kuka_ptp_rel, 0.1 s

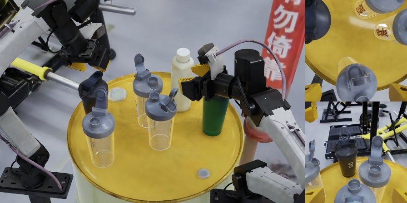R joints 30 34 44 -24 -29 -6, 169 -115 317, 48 85 -21, 87 -49 -2, 59. L joints -38 75 100 -92 5 -26, 182 148 310, 24 -30 -92, -25 -94 24, 59. Camera -702 -127 1043, 72 9 -69, 12 -99 0

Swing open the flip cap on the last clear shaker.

R: PTP_REL {A1 -0.02, A2 0.09, A3 0.09, A4 -0.06, A5 -0.12, A6 0.07}
R: GRIP(59.5)
L: GRIP(59.5)
